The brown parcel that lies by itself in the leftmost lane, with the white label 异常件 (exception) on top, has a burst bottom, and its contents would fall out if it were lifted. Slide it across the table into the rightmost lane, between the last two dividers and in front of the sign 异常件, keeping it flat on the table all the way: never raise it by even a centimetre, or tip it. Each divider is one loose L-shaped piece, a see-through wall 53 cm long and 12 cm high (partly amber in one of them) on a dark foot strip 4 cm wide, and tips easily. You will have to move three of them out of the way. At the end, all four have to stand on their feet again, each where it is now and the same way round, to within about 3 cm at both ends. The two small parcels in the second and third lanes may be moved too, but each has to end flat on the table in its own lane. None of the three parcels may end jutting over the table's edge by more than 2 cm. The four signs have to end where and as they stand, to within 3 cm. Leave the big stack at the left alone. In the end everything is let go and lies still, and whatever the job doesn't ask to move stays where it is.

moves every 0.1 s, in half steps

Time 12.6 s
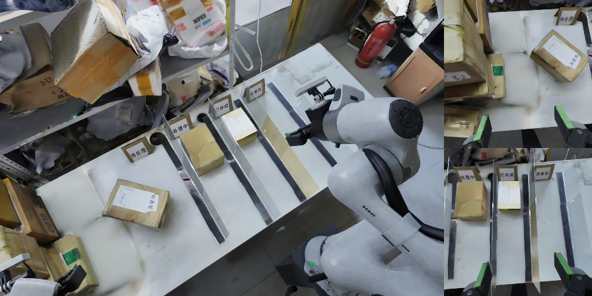C566 R556681348473587541582498557087e628639216 L406682250476588541582496557088e503638135

R493510503498500499460
R485520504497502498460
R465548512494502498460
R450566516492504497460
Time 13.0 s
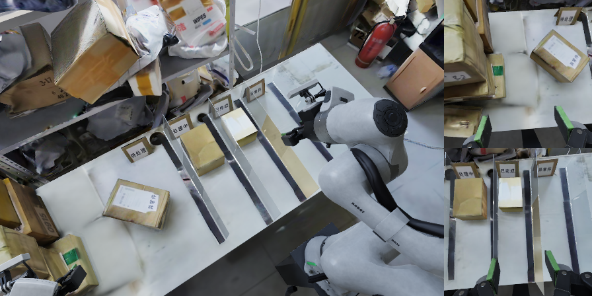C566 R551688349475589538583499556062e625634220 L406682250476588541582496557088e503638135

R435592523488504496468
R424602525485506494477
R420608527485506494486
R420606527485506494500
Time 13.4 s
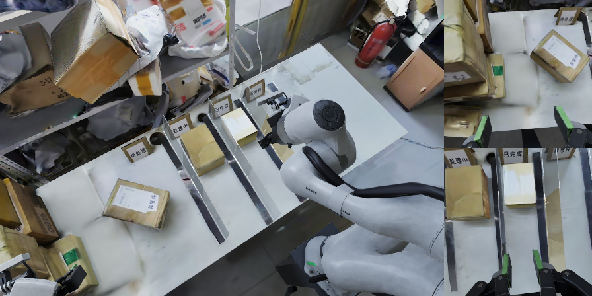C566 R536711354481594529585501553034e613619240 L406682250476588541582496557088e503638135

R423604526485506494500
R423604526485506494500
R438594522491504496500
R455582515492502497500
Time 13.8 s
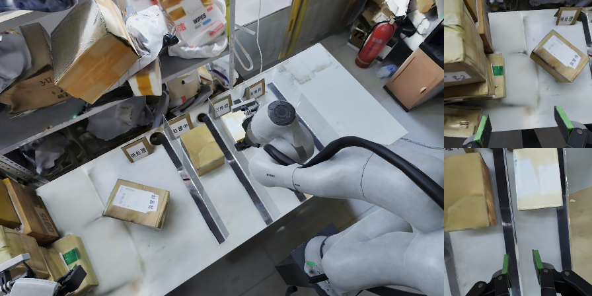C566 R523732358485597520587503549034e595611264 L406682250476588541582496557088e503638135

R480552508
R489534505
R498512503
R500504500
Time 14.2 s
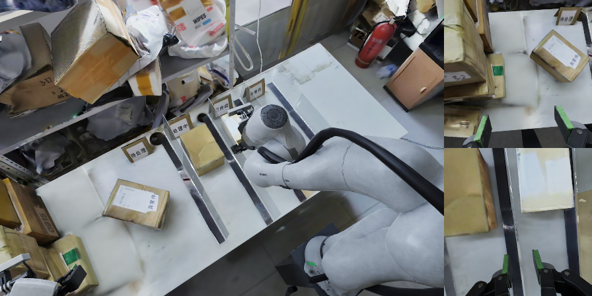C566 R521739359486597519587503549034e590611271 L406682250476588541582496557088e503638135

hold
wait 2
R498510499
R496522499
R492548497 L506504509500500500460
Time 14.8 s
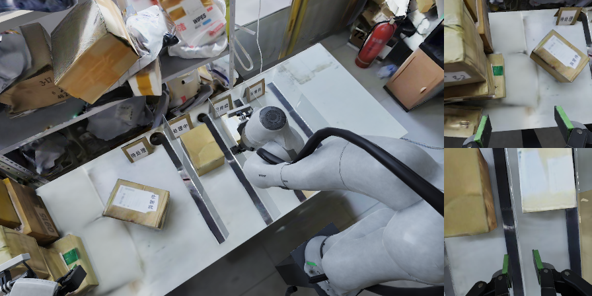C566 R520742358486597519587503549034e589611273 L406682250476588541582496557087e503638135

R491564499 L513508516500500500460
R496552499502500501465 L528522540497500500460
R498532503502500501465 L540532555494502501460
R500510500500500500468 L555542578494502501470
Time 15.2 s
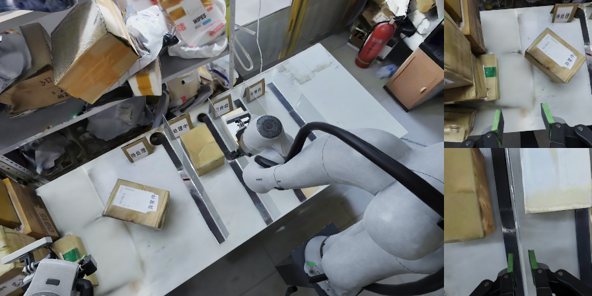C566 R520751358486597519587503549018e584613280 L413687258476589539583498556051e501635137

R498504499500500500477 L563546588494500501479
R499500502502500501486 L570552596494500501489
R499500502502500501495 L570552596494502501500
R499488502 L568548594494502501500
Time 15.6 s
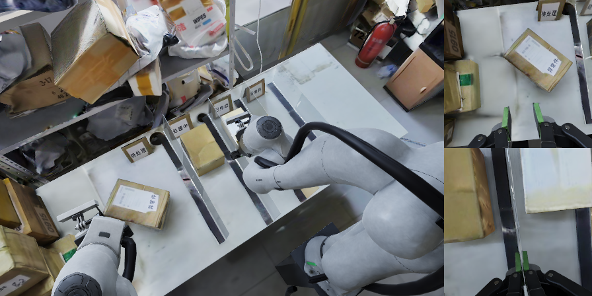C566 R520751358485597519587503549003e584613279 L428697277476590535584501555035e495625148

R497474500 L568548594492502501500
R498446499 L567550596492500501500
R497428498 L567550596493500503500
R498402496 L565550595493502503500
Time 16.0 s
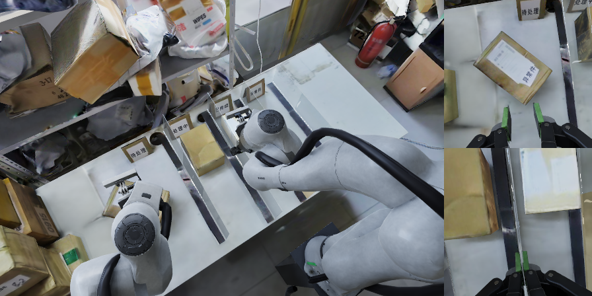C566 R519739358485597520587503549003e589611271 L443708297475592531584505553036e489616168

R497386498 L566550593493502503500
R508372503 L564550597493500503500
R517370507 L566550598493500503500
R556414535 L568550597493500500500
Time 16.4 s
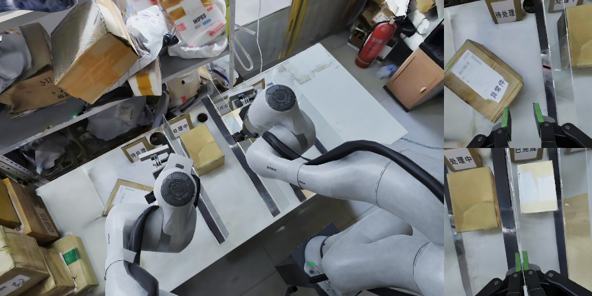C566 R522714360486597520587503549003e599612258 L458719316475593526585508552036e479613191

R587454557 L565550595492500501500
R594494564 L564550597493502503500
R572496551 L564550597493502503500
R541496529 L549554573
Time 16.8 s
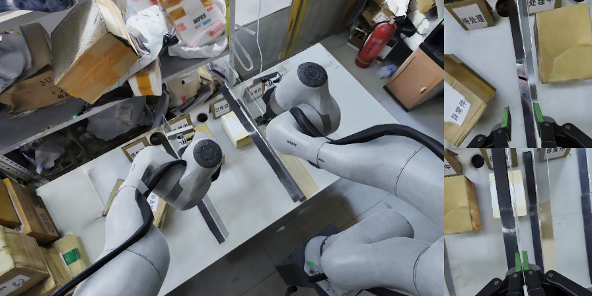C566 R539711371485597520587503549003e602612258 L472731335475594522586511550036e458618216

R529498521 L535554554496498502500
R509498509 L516536526
R500498503 L505526513
R498496503 L498512503
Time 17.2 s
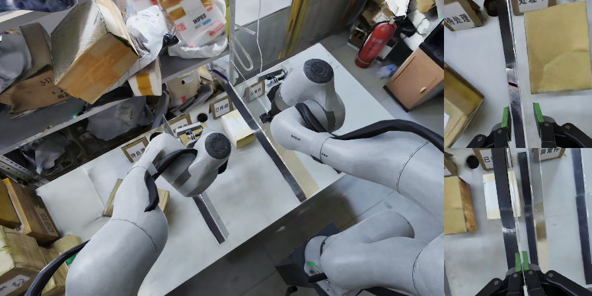C566 R542711373485597520587503549003e602612258 L475738340474594520586513550036e453625227

R499496502 L500506503
hold
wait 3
R509498509 L500512500
R520500514 L498522499500502500500
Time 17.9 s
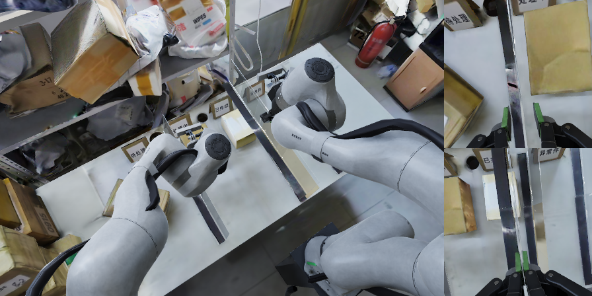C566 R542711373485597520587503549003e602612258 L475739340474594520585513550036e453625227

R547500531 L495546497
R567500544 L492560497
R591500562 L495552497500502500465
R603500570 L497532500502502501465
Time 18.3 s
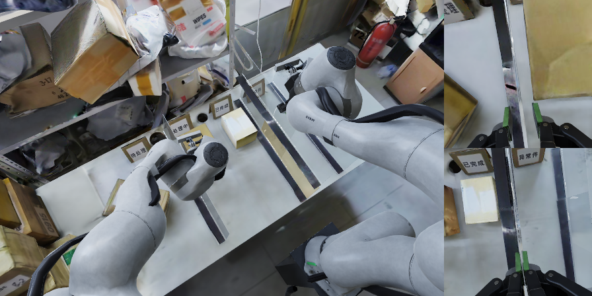C566 R559711384486597520587503549003e602612263 L474750340474595520586513549028e451629232

R607500573 L497508500502500501468
R607498573 L501502498500500500477
R606500572 L500498500500500500487
R607500573
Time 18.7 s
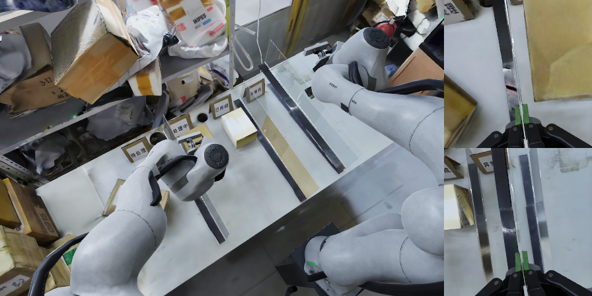C566 R583711399486597520587503549003e601612273 L474751340474594521586513549004e451629232

R607500573 L498488499
R605498574 L495480497
R605502574 L491456496
R606504575 L489440492500498500497
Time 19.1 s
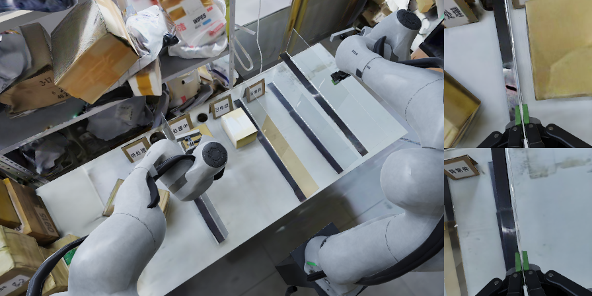C566 R604711412486597520587503549003e598613286 L473748340474594521586513549004e451628230

R581542559 L490418490
R553574542 L494408491
R519604518 L497394493
R505606511 L497388493
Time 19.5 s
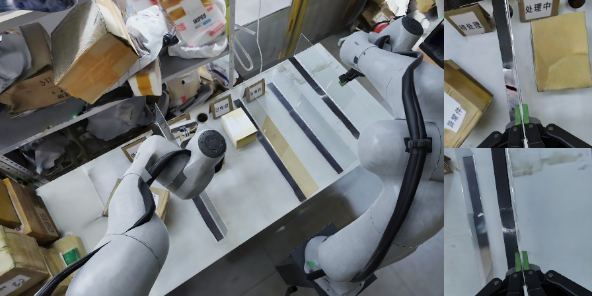C566 R617728421486597519587503549003e593620303 L472726339474594522586513550004e457620219

R494602501 L499402494
R498600503 L499420494
R502576504 L501454498
R499554504 L498470499
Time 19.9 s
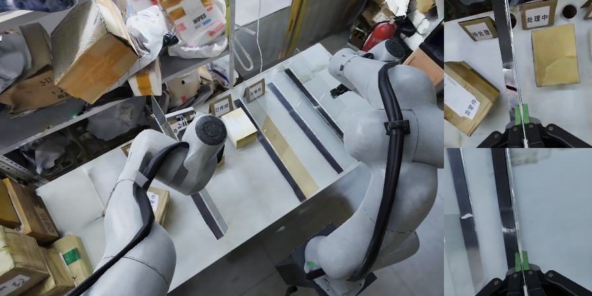C566 R617747421486597519587503549003e591625312 L472712339474594521586513550004e462617213

R498524503 L500488497
R499514502 L501492496
R502510501 L501496496
R500510500 L500496497
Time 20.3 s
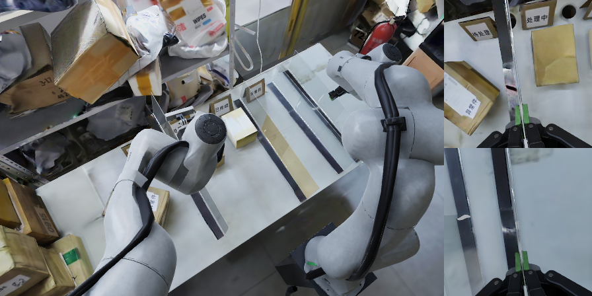C566 R617750421485597519587503549003e591626314 L472711339474594521586513550004e462616213

R500508500 L500496497
L500496497
L500496497
L500496497
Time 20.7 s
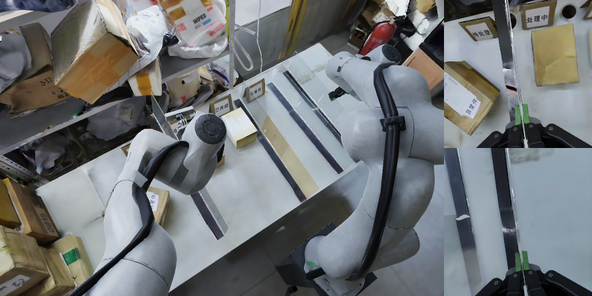C566 R617751421485597519587503549003e591626314 L472711338474594521586513550004e462616212

L500496497
hold
hold
hold
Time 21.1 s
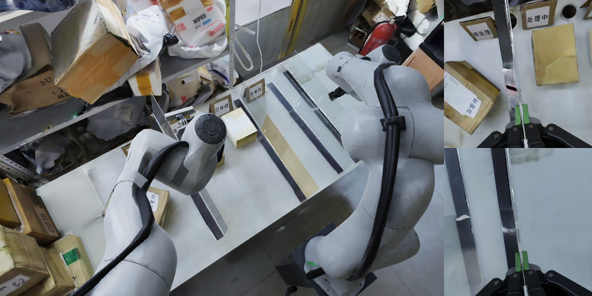C566 R617751421485597520587503549003e591626314 L472711338474594521586513550004e463616212

R500500500500500500523 L491500491
R500500500500500500523 L483500483
R500498500500500500521 L460500462
R500500500498500499512 L446500448
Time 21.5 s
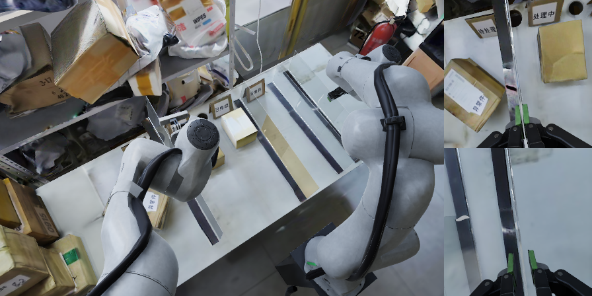C566 R617751422485597520587503549024e591626314 L466711333474594520586513550004e467614206

R501488498 L423500426
R501478498 L415498416
R501450498499502502500 L410500409
R502432497 L411500411
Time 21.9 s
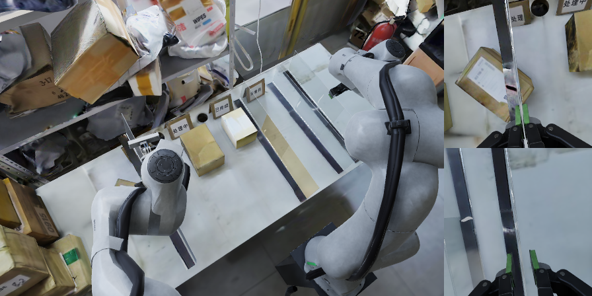C566 R617743422485597520587503549026e592624310 L447711315473594520586514550004e481613190

R470428476496500502509 L411502411
R436438455496500502509 L409500411
R403470439497502500507 L411498411
R398492433 L413500412
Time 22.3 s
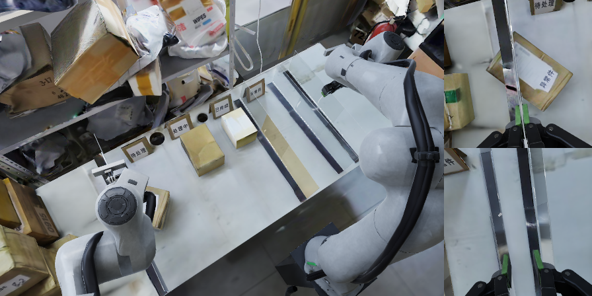C566 R602732413483597519587506548035e593617297 L427711295473594520586513550004e487614177

R395506431 L411500411
R394502432 L409500411
R395498431499502502500 L409504414
R396500432 L409510414
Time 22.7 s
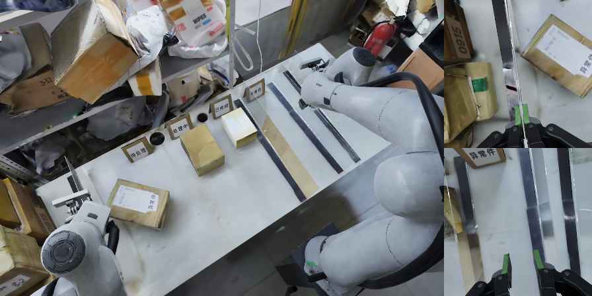C566 R581732401483597518588507548035e595613285 L410711278474594520586513550004e489615170

R397500435 L430546433
R397502435 L450576453
R418516447500502500500 L477602484
R436528459 L487606498
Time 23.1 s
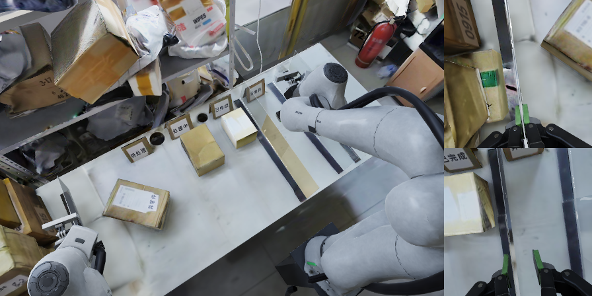C566 R558734387482597518588507548035e595612278 L399728267474594521586513550004e482613175

R469534481 L497604505
R486528492 L498600503
R502516501 L497574505
R500506500 L498552506
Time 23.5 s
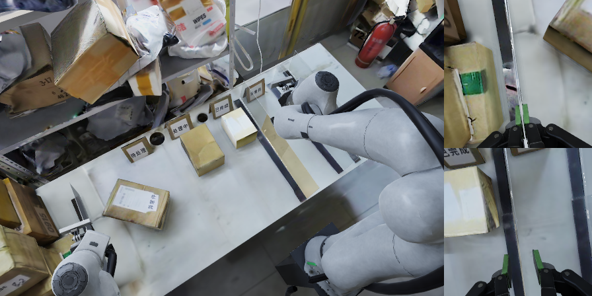C566 R555738385482597518588507547035e594612279 L399747267474594521586513550004e470611189

L498526506
L499516502
L500510503
L500510503
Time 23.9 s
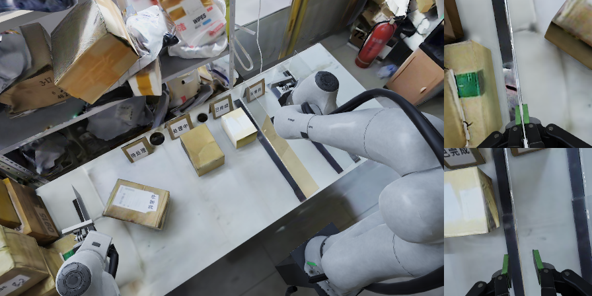C566 R555738385482597519588507547035e594612279 L399750267474594521586513550004e467611192

L500508503
L500504503
L499500504
L500500503
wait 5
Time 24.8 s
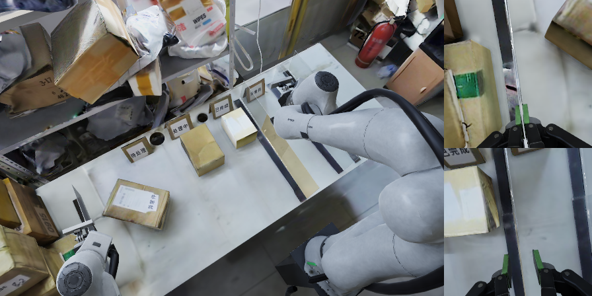C566 R555738385482597518588507547035e594612279 L398750267474594521586513550004e466612193

hold
hold
hold
hold
R498512499 L500500503500502500523
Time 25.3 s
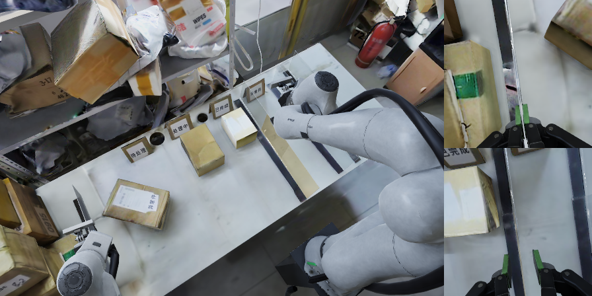C566 R555739385482597518588507547035e593612280 L399750267474594521586513550005e466612193

R495522497 L500500503500502500523
R492546497 L500500500500500500521
R492560497 L500502497498500499511
R496552499500500500465 L502492497497498498500
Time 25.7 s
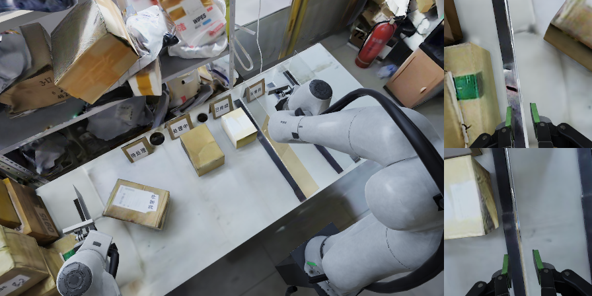C566 R554748384483597518588507547033e589613285 L398750268474594521586513549027e467611192

R496532502500500500465 L504484498495494497500
R497508500500500503468 L507458500491486491500
R500502500502500501477 L510440500489480488500
R500500500502498501486 L511426515486474485522
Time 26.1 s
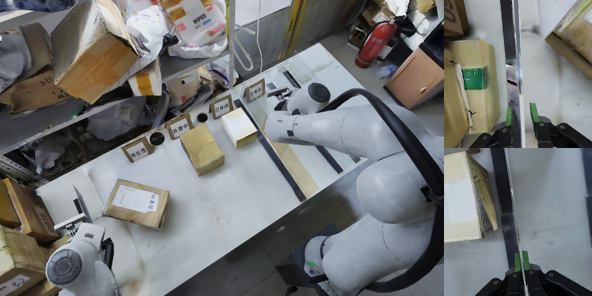C566 R554751384482597518588508547004e587614288 L399740269478597513580510559027e472611188

R498500499500500500495 L510428527483468483522
R498490499 L502454560481464479519
R498480499500498500500 L495476587479462478510
R498456499 L489502610479462478500
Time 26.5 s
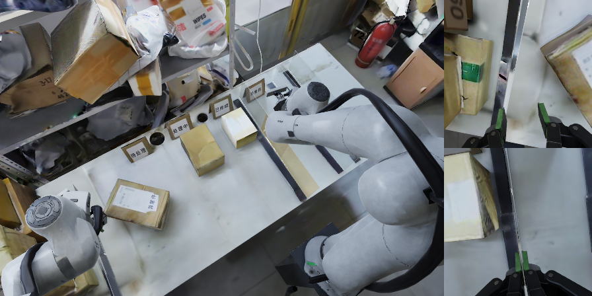C566 R553749384482597517588508547003e588614286 L400732282491599496563509578048e464613196

R501438498500496500497 L486506617478460479500
R501418498 L486502617478460479500
R501408498 L489502617479462478500
R503394500 L489502612481464479500
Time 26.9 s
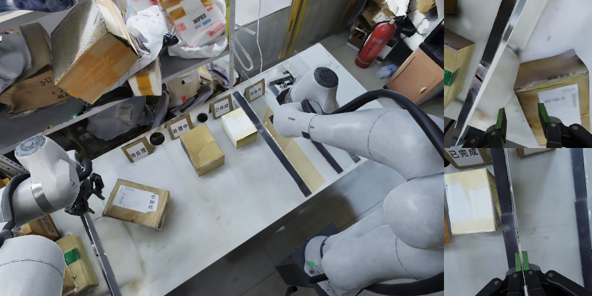C566 R553732385482597517587508549003e596612276 L397734307509598482538513591048e439624217

R502388497 L488502607482466480500
R502404497 L492508580486474485500
R501424498 L497516557489482488500
R502454501 L503516527495492494500
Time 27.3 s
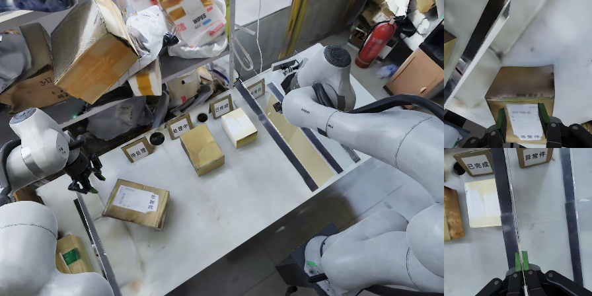C566 R553714385482597517587508549003e601611267 L395737322522595476523519595048e428640232

R502468501 L504516512
R502486497 L504508501
R501494498
R501496498
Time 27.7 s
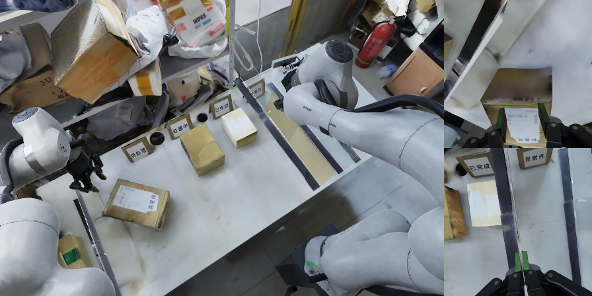C566 R553712384482597517587508549003e602611266 L395739323522594475523519595048e427642234

R503496500 L504498501
R503496500 L504498501
R501496498
R501496498
R501494498
R503494500
R503494500
R501496498
R500496500
R500496500
R513496506 L499510502
R522496513 L498522503
R552496534 L495554507
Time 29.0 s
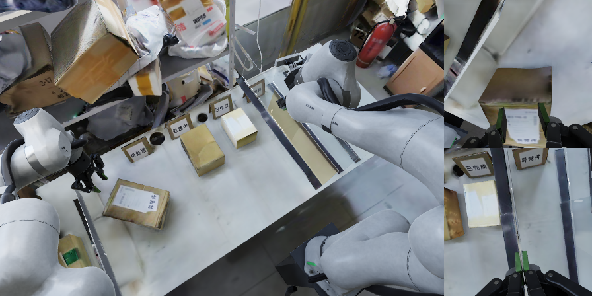C566 R557711386482597517587508549003e602611267 L395741323523594475523519595048e426643235

R570496547 L494578508
R594496564 L497588505
R604496571 L498582503
R611496576 L508554499
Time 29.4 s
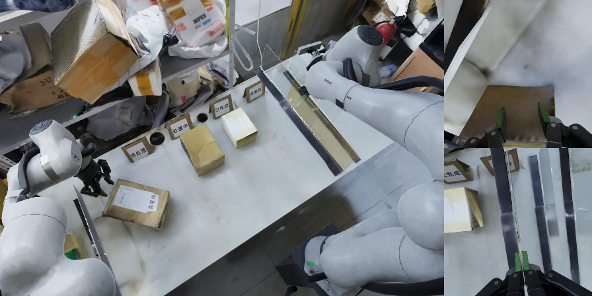C566 R578712400482597517587507548003e600612275 L396758323523594475523519595048e424648238

R608496576 L520532497
R590494566 L531508495500504503500
R578496555 L535500495500506503500
R549496535 L544500497500510500500
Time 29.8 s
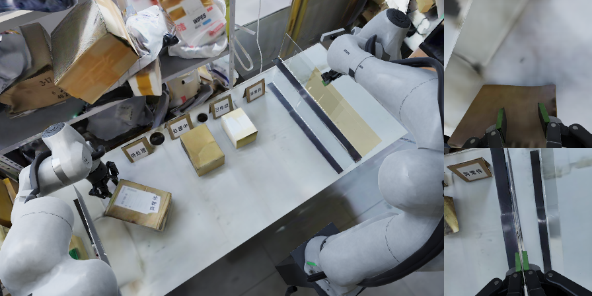C566 R596712412482597517587507548003e597613286 L402760323522594475527519594048e426646237

R529496521 L548504497500512500500
R507494507 L556504498500514500500
R503496502 L562502495500516503500
L565504492500518503500
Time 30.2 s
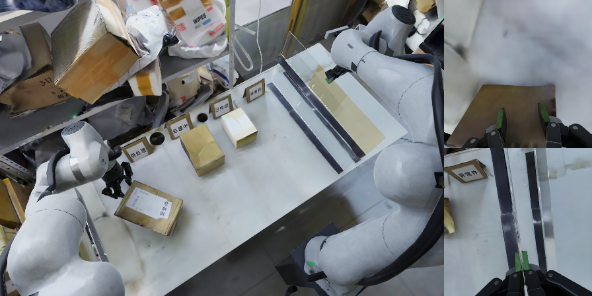C566 R599711414482597517587507549003e596614289 L414760322519594472537519591048e431643237

L566506490500518503500
L562508488500516500500
L561506487501518498500
L560506484501518498500
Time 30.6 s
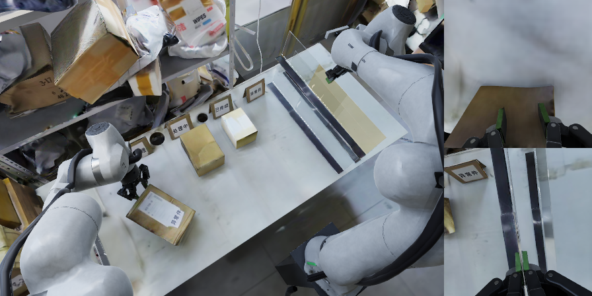C566 R599711414482597517587507549003e596614289 L428761320516594470549518585048e435639237

L563504481503516500500
L561506479503516500500
L558506477501516498500
L545506481501514498500
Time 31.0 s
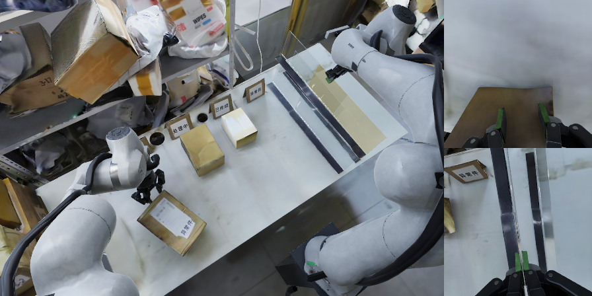C566 R599711414482597517587508549003e596614289 L441762316514594469560517579048e440635235

L538504485501510498500
L532502486501510498500
L533502484500510500500
L529504486500508500500
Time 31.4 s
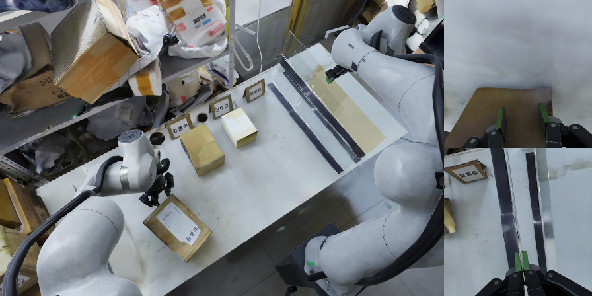C566 R599711414482597517587508549003e596614288 L448762313512594469565516574048e442633234

L524504487502506501500
L509502494
L502502497
hold
